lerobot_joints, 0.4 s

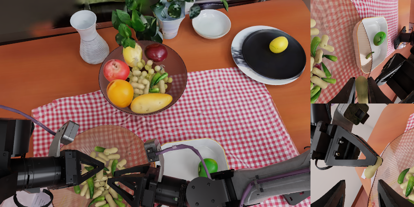R joints 73 111 48 60 23 62, 211 68 181, 64 77 -4, 35 -33 -88, 36. L joints -31 99 73 -43 47 -20, 257 100 170, -16 -75 -64, -28 -58 76, 13. Camera 117 25 698, 38 -19 -91, -45 -89 0
{"right_j1.pos": 73.0, "right_j2.pos": 110.8, "right_j3.pos": 48.4, "right_j4.pos": 59.9, "right_j5.pos": 22.7, "right_j6.pos": 62.3, "right_grip.pos": 40, "left_j1.pos": -31.4, "left_j2.pos": 98.8, "left_j3.pos": 72.8, "left_j4.pos": -42.7, "left_j5.pos": 46.7, "left_j6.pos": -19.7, "left_grip.pos": 15}

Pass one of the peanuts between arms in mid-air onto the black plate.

{"right_j1.pos": 75.3, "right_j2.pos": 110.1, "right_j3.pos": 51.9, "right_j4.pos": 50.5, "right_j5.pos": 29.2, "right_j6.pos": 85.3, "right_grip.pos": 39, "left_j1.pos": -31.4, "left_j2.pos": 98.8, "left_j3.pos": 72.8, "left_j4.pos": -42.7, "left_j5.pos": 46.7, "left_j6.pos": -19.7, "left_grip.pos": 9}
